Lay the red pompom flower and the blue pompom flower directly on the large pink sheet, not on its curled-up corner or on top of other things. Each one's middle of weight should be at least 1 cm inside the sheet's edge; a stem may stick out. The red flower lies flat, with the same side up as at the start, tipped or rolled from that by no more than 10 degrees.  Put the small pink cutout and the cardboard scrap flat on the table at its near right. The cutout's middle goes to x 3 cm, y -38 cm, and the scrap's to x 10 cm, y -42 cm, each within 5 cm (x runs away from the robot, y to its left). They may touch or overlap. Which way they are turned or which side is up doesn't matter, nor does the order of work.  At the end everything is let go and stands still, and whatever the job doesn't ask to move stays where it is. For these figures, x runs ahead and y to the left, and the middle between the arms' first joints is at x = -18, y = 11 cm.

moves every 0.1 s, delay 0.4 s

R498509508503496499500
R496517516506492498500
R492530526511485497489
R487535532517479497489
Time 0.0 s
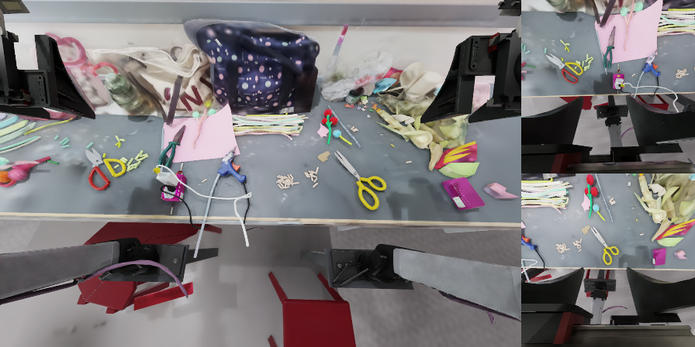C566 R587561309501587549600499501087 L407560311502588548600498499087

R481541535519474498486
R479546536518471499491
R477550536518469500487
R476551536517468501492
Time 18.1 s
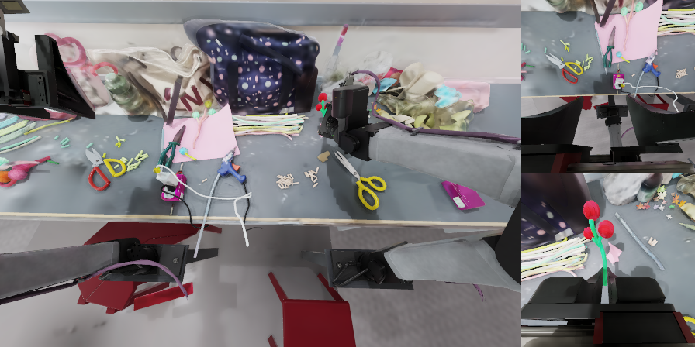C566 R551615348513556582598506480008 L407560311502588548600498499087

R424481489505500505494
R424491492503501503494
R424495494503501503494
R424493497503501504494
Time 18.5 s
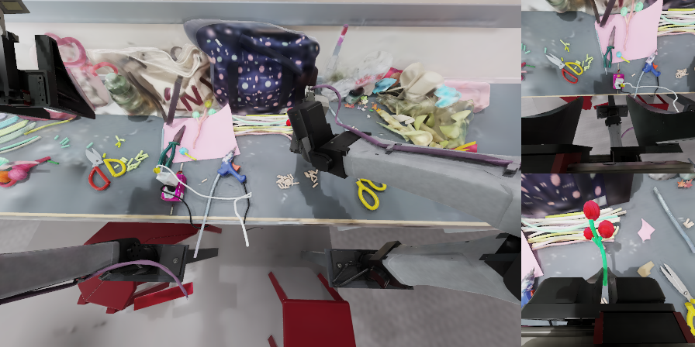C566 R522613334501559581600506494008 L407560311502588548600498499087

R423492497503500504494
R422492498503500504494
R422493497503500504494
R428497497503500503494
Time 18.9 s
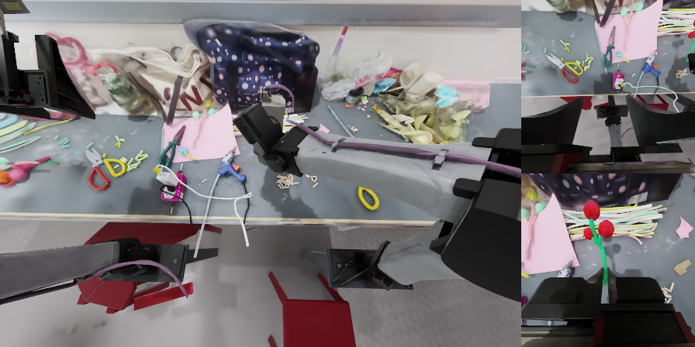C566 R495613331496561579600506500008 L407560311502588548600498499087

R434500497503500502494
R449507498502500501494
R460513498502501500494
R477515498501502498494
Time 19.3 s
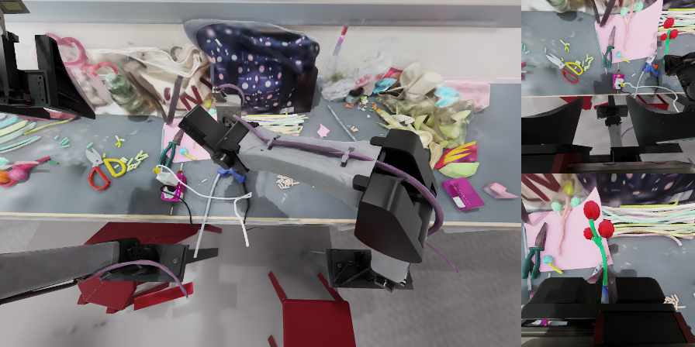C566 R471613330492561579600507505008 L407560311502588548600498499087

R488514498501502498494
R495506498502503499494
R497499498503503501494
R497495498503503501494
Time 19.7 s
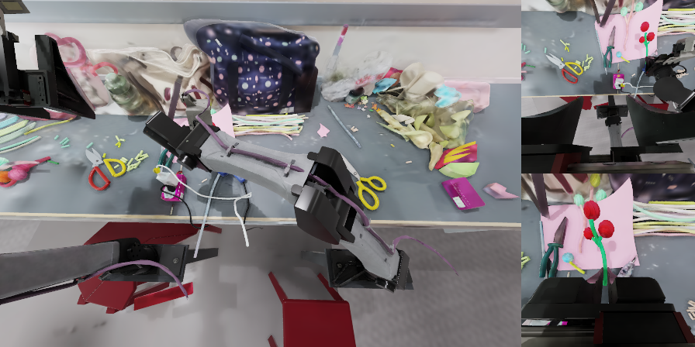C566 R454617330490563577599506508008 L407560311502588548600498499087

R498496498503502501494
R498496498503502501494
R498497497503502500494
R499498497503502500494
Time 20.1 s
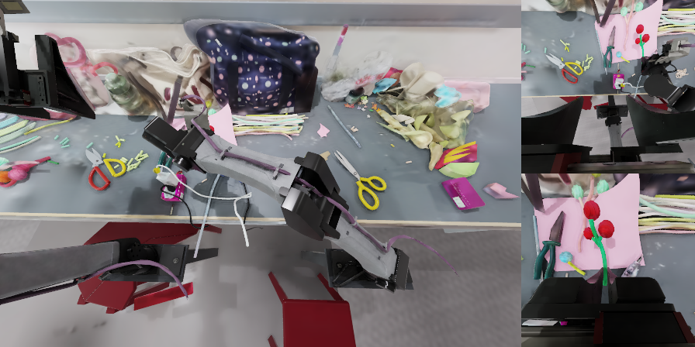C566 R452621330491564576600504508008 L407560311502588548600498499087

R500499498
hold
R503501501
R503502500
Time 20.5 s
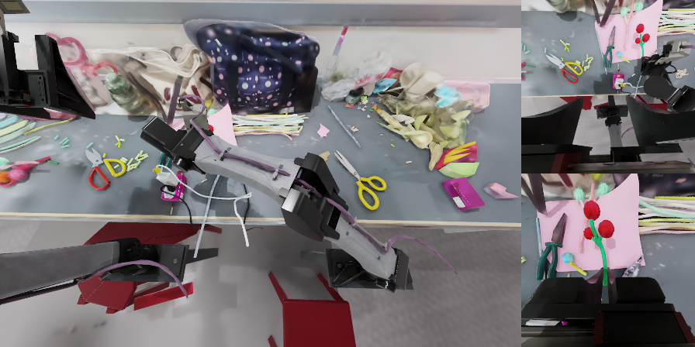C566 R452620329492562578600505507008 L407560311502588548600498499087

R502502500
hold
hold
hold
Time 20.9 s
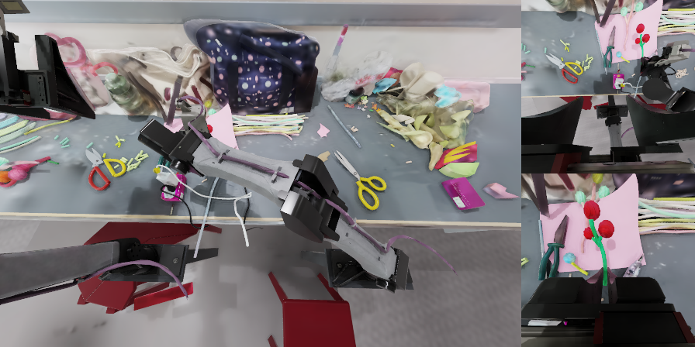C566 R451620329492561579600505506008 L407560311502588548600498499087

hold
R500498501
R501510501499500498494
R501521501498500496494
R501530501497500495494
R502538501496500494494
R502533501496500494494
R500523501497500496494
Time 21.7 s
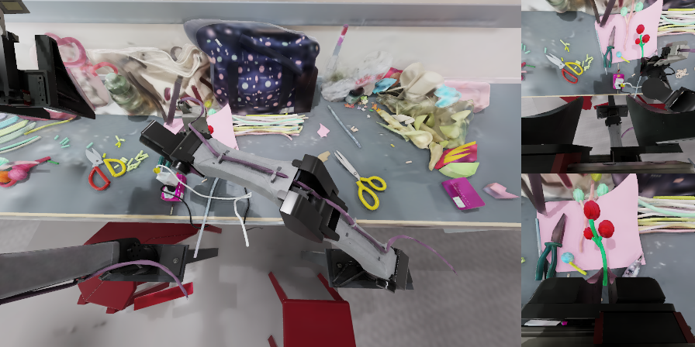C566 R452621329493561579600504506008 L407560311502588548600498499087

R497510502
R496503503
R497501503
R497503502
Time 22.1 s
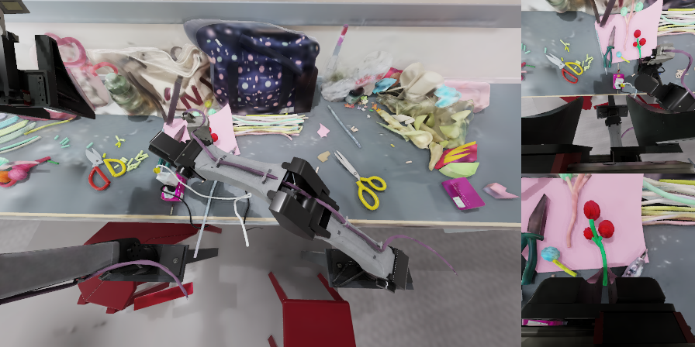C566 R454631328498565576600497506008 L407560311502588548600498499087

R498504501
R498504502
R498504501
R498504500
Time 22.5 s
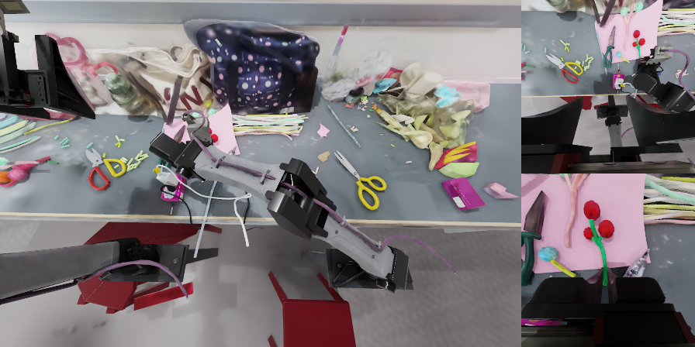C566 R453632328498565576600497506008 L407560311502588548600498499087

R499502499499499501516
R499500500500499501516
R499487500501499503512
R500474499502500504500
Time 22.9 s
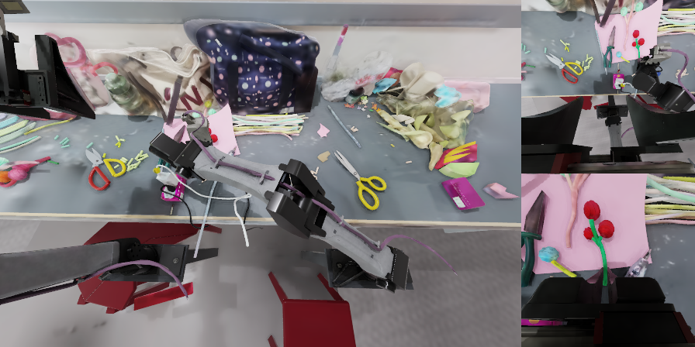C566 R453632329498565576600497506008 L407560311502588548600498499087

R502446501504499508500
R502418504507499513500
R525413513507495513507
R549421521506492510507
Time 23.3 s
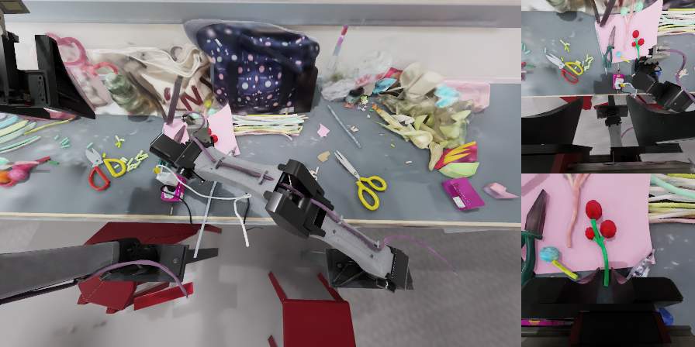C566 R452633329497565576600498506022 L407560311502588548600498499087

R576449525502490501511
R586475527500488495507
R585492521499485491510
R580497515498482490507
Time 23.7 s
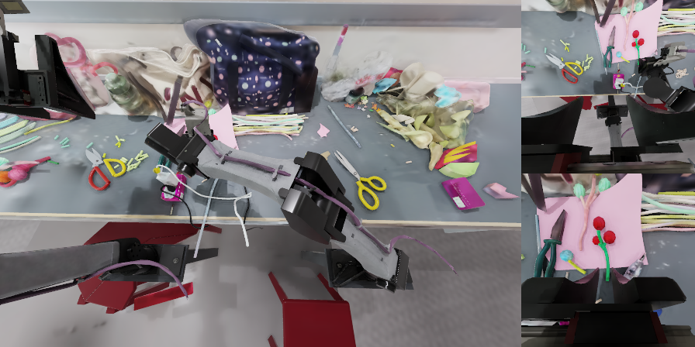C566 R454619330488561578599508509027 L407560311502588548600498499087

R577492514499480492511
R575486516500480494507
R575484516501480495510
R574486515502479495507
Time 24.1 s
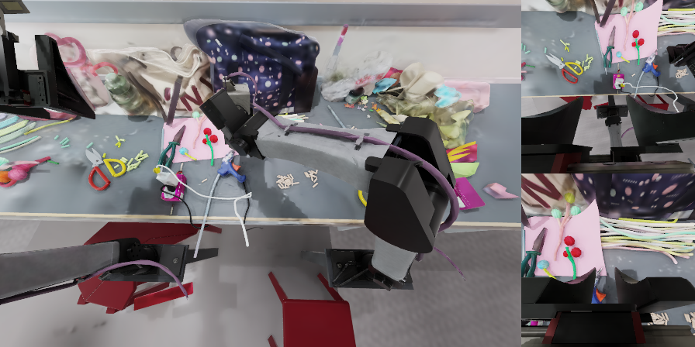C566 R482614340484561577599507515040 L407560311502588548600498499087

R572488514503478495510
R571490514503478494507
R569489514504478495510
R568489514504478495507
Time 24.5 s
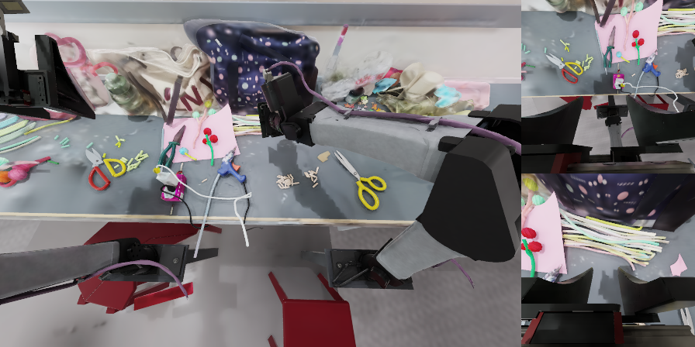C566 R510614348479565573596501527053 L407560311502588548600498499087

R561493512503478496509
R553496513503479496505
R534502515502481498505
R520513516500484499500
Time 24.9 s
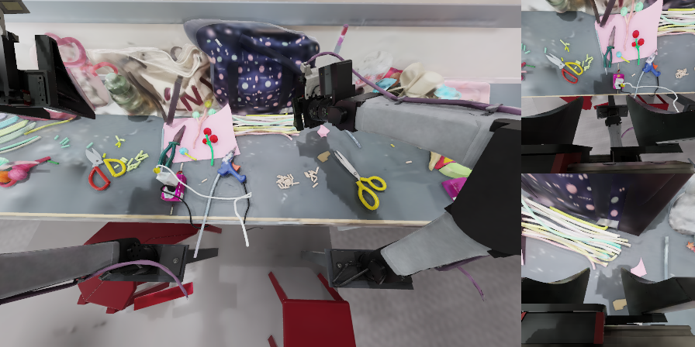C566 R538615356475568569592496538065 L407560311502588548600498499087

R506518510498488500500
R500516507498491500500
R498503506501494501500
R498495506503496501500
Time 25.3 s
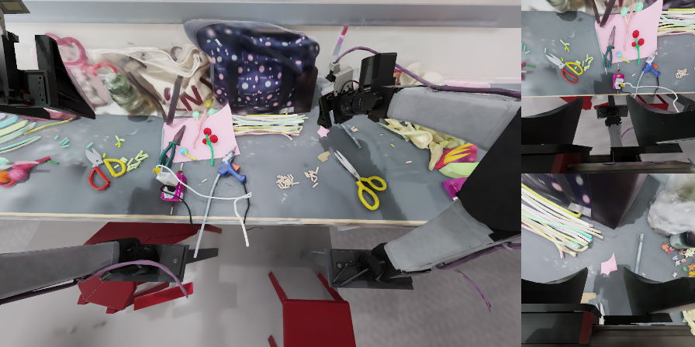C566 R558618360469571564586493550073 L407560311502588548600498499087

R499492505503497501500
R500492505503497501500
R500492505503497501500
R500493504503497501500
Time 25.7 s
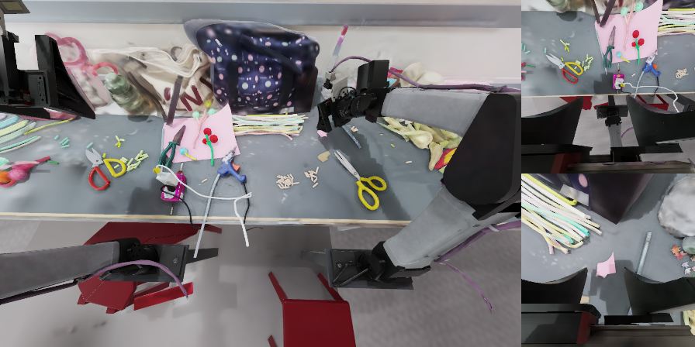C566 R559625361465574558583495556074 L407560311502588548600498499087

R500494503502498501500
R500496502
R499496501
R500498500
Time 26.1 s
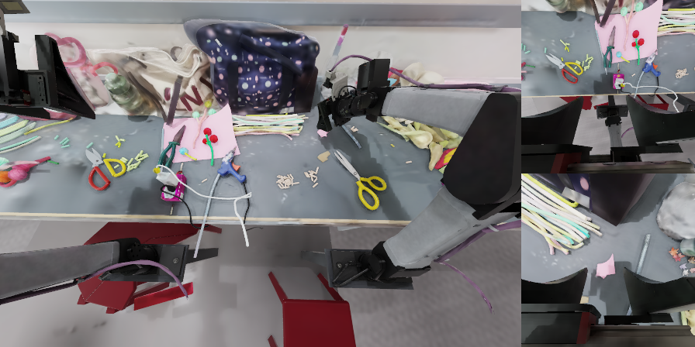C566 R559624362464573558582495557074 L407560311502588548600498499087

hold
hold
R502508498499500500500
R503518496497500500500
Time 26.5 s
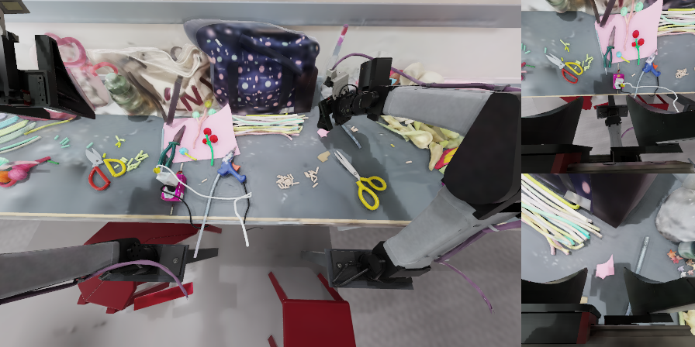C566 R559623362463572558581495558074 L407560311502588548600498499087

R504527493495500500500
R505536489493500500500
R503536487492500499500
R502534485491500499500
R500530486492500500500
R500529486492500500500
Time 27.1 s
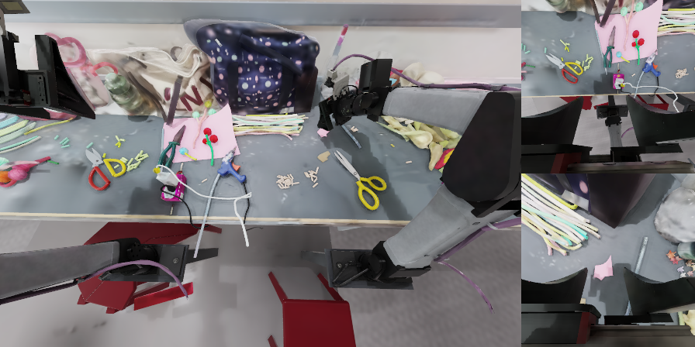C566 R560625363463572559581495558074 L407560311502588548600498499087

R500524487493500500500
R500520487494500500500
R500516488495500500500
R500515489496500500500
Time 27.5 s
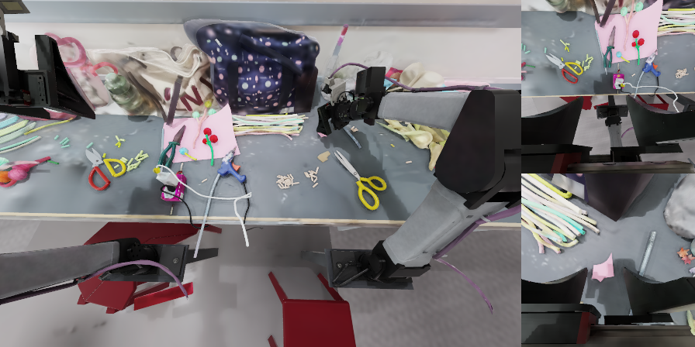C566 R560631362463574556581497558074 L407560311502588548600498499087

R500515489496500500500
R500515488496500500500
R500512491496500500500
R500508495
R500507496498500500466
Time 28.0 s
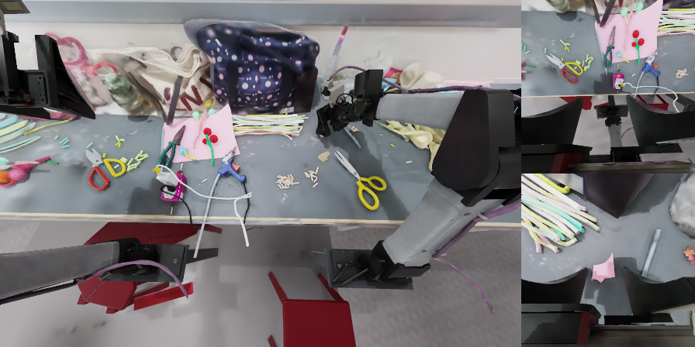C566 R560633362463575554581498558074 L407560311502588548600498499087

R500506496498500500466
R500507495498501500481
R500506495498501499493
R500506495497501499493
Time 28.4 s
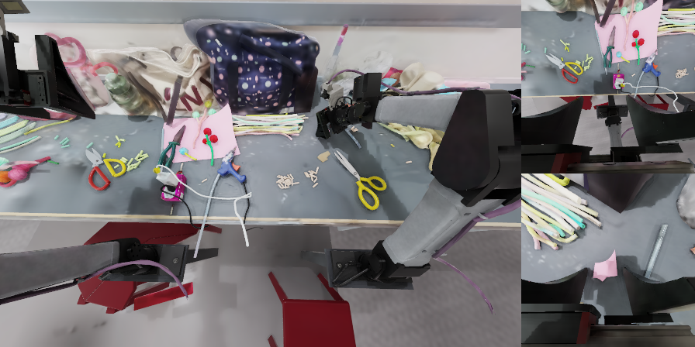C566 R560635360463576553581499558066 L407560311502588548600498499087

R501506495497501499493
R501494497500501499490
R501481499504501499490
R503457501509501499490
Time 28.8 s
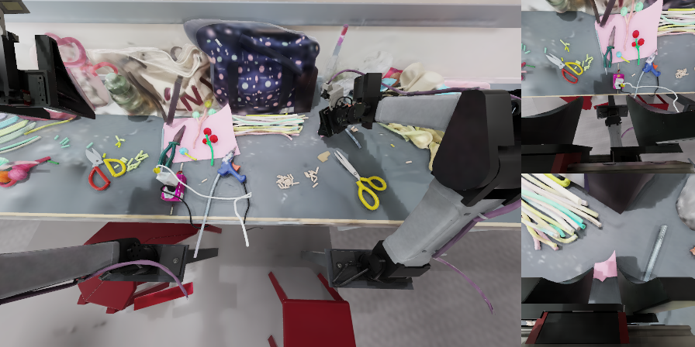C566 R560634360462576553581499559048 L407560311502588548600498499087

R505433503515501499490
R522429491517502497490
R540431478518503496504
R553449464515503494500
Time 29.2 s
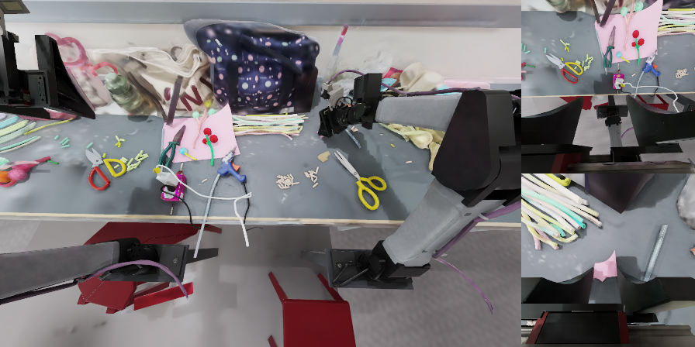C566 R560634359462576553581499559047 L407560311502588548600498499087

R555464458512501493490
R552473455509499493490
R551474455509498493490
R551473457511498492490
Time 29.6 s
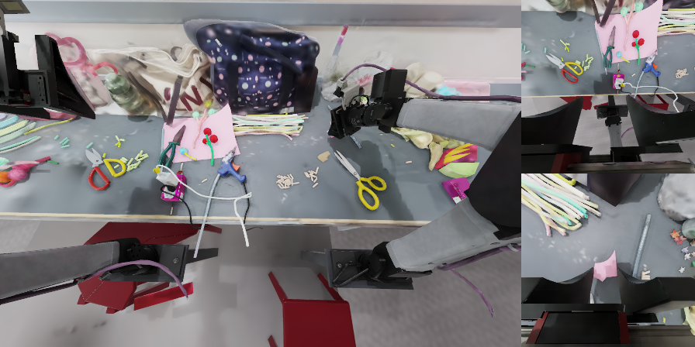C566 R569624351466573559583494555047 L407560311502588548600498499087

R551473457511497491504
R550474457511496491500
R551475458511495490490
R551477459511495489490
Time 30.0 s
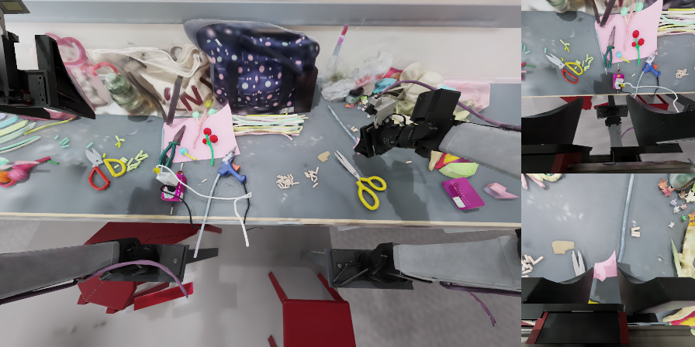C566 R588623332474575560586490550047 L407560311502588548600498499087

R551478460511494488490
R545485465509493490504
R539491471508493492500
R526501485505492497490
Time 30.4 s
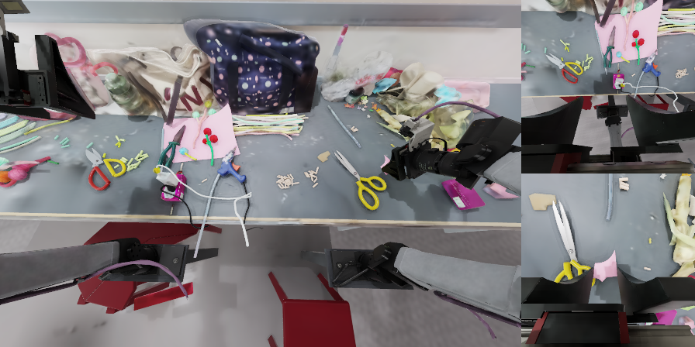C566 R606622312479576561588488545047 L407560311502588548600498499087

R517510496503493501490
R512506505503494500490
R511499509504496499504
R512490512506497497500
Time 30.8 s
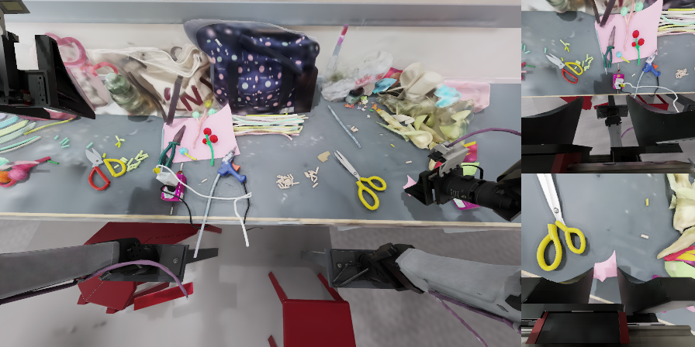C566 R618625295480577560589488544047 L407560311502588548600498499087

R513485513506498496490
R515482513507499494490
R515481513507499494490
R514482513507499495504
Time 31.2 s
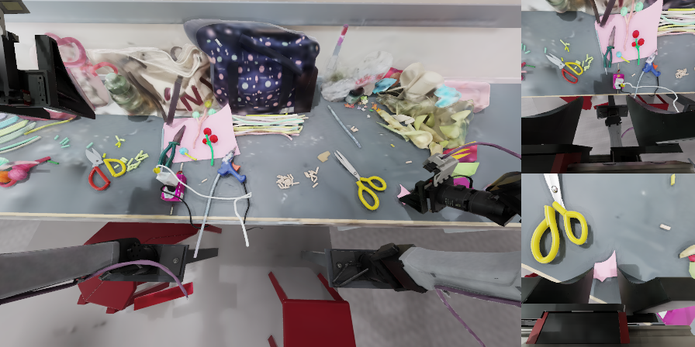C566 R618633292472578556588497548047 L407560311502588548600498499087

R514482513507499494500
R511485510506499495490
R507489506504500497490
R505491504503500497490
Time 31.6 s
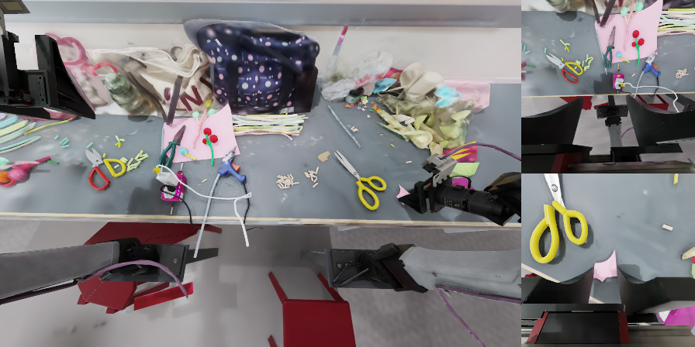C566 R618633292471578556587497549047 L407560311502588548600498499087

R504493503502500497504
R502495502
R502498501500500499490
hold
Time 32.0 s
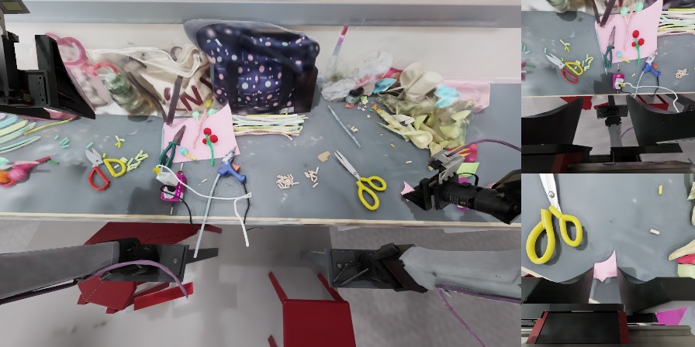C566 R621630294473576559587493549047 L407560311502588548600498499087

hold
R499501500499500500504
hold
R497508498498500503490
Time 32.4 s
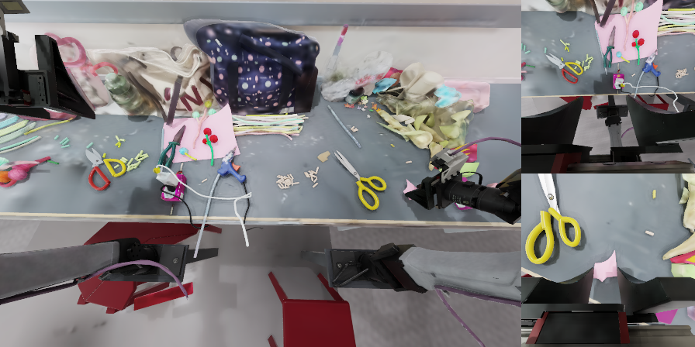C566 R622629295474576560587491549047 L407560311502588548600498499087

R495515496496500506490
R493520495495500507490
R492523495494500509504
R493518496495500507500
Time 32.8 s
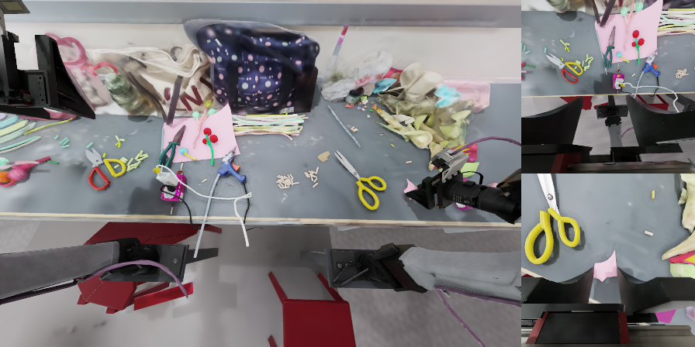C566 R622629295474576560587490549047 L407560311502588548600498499087

R495513497497500505490
R497508498498500503514
R497507498498500503514
R500493500501500498510
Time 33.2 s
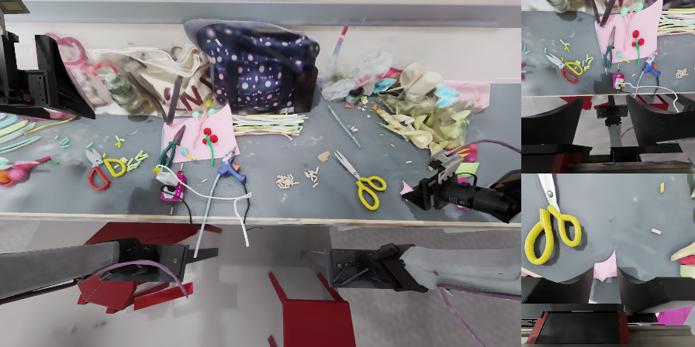C566 R620633294470576557587497549047 L407560311502588548600498499087

R503480502504500493500
R501458510507506485500
R497441516509511479500
R473459520500524489500
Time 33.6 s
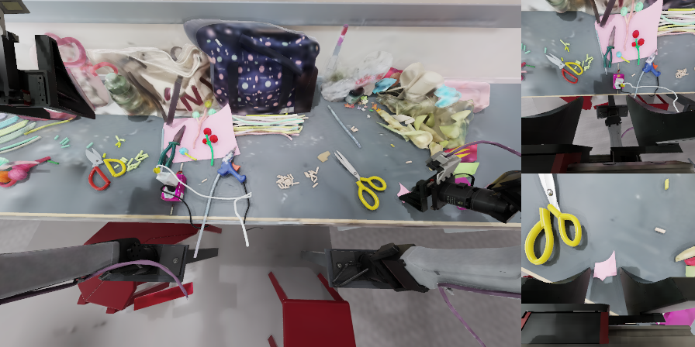C566 R620633294470576557587497549060 L407560311502588548600498499087

R451489518490536504500
R441516514483547517500
R446522509481555520500
R452518510483560518500
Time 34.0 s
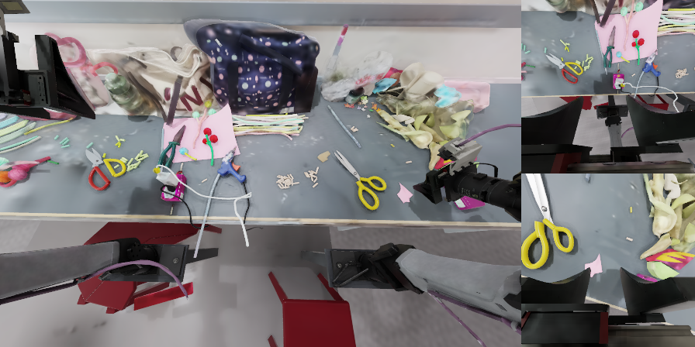C566 R623616301489572568585471544060 L407560311502588548600498499087

R456513515485561516500
R458508521488561514500
R458503527492561513500
R456502529496560513500
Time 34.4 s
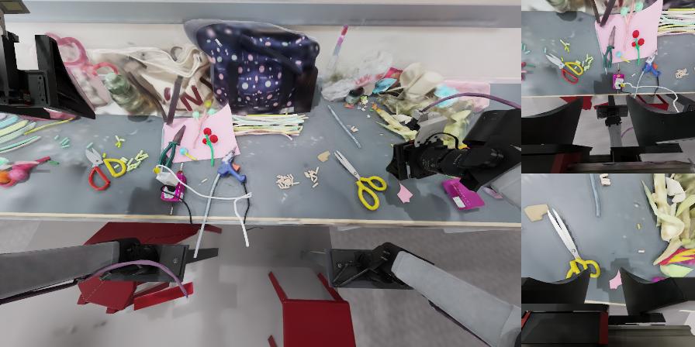C566 R601614311500580560597484520060 L407560311502588548600498499087

R453502532499559513500
R455503531501554512500
R457505530502551511500
R465511524501544508500
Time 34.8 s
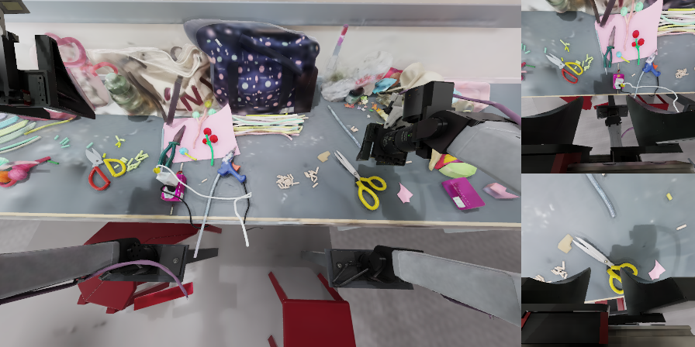C566 R582617318511590542596501472060 L407560311502588548600498499087

R471517520500538505500
R484521512498527501500
R494521506497518498500
R501515502498511497500
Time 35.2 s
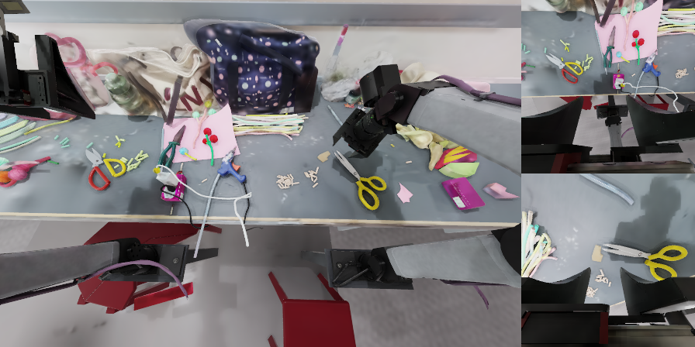C566 R565617327515594532572511432060 L407560311502588548600498499087

R503509501499507496500
R504506501499504495500
R504505500499502495500
R504506500499501495500
